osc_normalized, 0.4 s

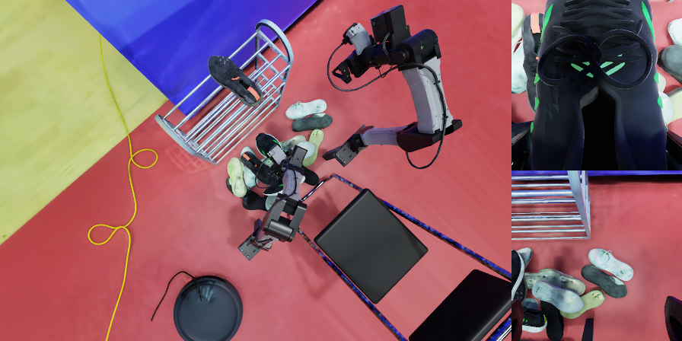R 276 -354 721, 48 0 -88, 0 -100 0, 98. L 191 -21 372, 34 -13 -93, 0 -99 13, 85. Camera 193 150 1432, 4 -4 -100, -70 -72 0

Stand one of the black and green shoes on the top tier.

[0.000, 0.000, 0.000, 0.000, 0.000, 0.000, -1.00, -0.049, 0.099, 0.563, 0.036, -0.143, -0.003, -0.03]
